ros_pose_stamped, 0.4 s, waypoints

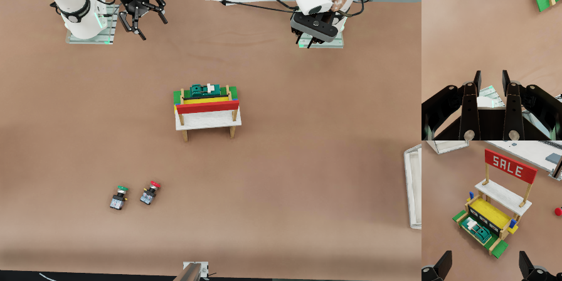R 258 -146 298, 50 51 -70, 71 -70 0, 89. L 288 332 290, -4 -1 -100, -44 -90 3, 36. Camera 891 38 1033, -34 -1 -94, -1 100 0
right_pose: {position: {x: 0.2576, y: -0.1462, z: 0.2975}, orientation: {x: -0.850, y: -0.355, z: -0.359, w: 0.150}}
right_gripper: {position: 0.0892}
left_pose: {position: {x: 0.2880, y: 0.3322, z: 0.2902}, orientation: {x: 0.974, y: -0.226, z: -0.019, w: 0.012}}
left_gripper: {position: 0.0359}

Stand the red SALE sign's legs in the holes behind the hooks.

right_pose: {position: {x: 0.2576, y: -0.1447, z: 0.2972}, orientation: {x: -0.851, y: -0.353, z: -0.357, w: 0.152}}
left_pose: {position: {x: 0.2924, y: 0.3388, z: 0.2922}, orientation: {x: 0.976, y: -0.217, z: 0.001, w: -0.001}}
left_gripper: {position: 0.0361}
